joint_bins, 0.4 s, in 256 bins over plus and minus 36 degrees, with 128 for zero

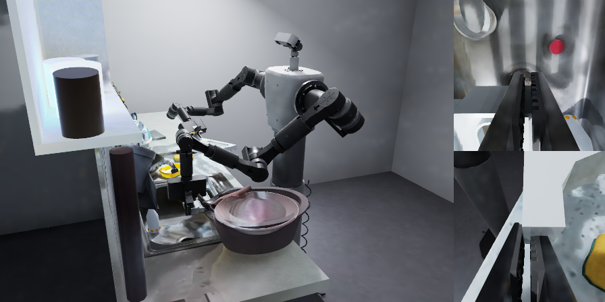R joints -70 37 71 -102 112 96 -79, 362 -326 243, -28 76 -58, 94 33 -2, 4. L joints -132 -110 92 -76 15 119 -94, 618 327 194, 1 0 -100, 100 -6 1, 4. Camera 951 1675 948, -32 -88 -34, -94 35 0

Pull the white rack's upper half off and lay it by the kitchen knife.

134 45 52 168 206 75 50 0 128 128 128 128 128 128 128 0
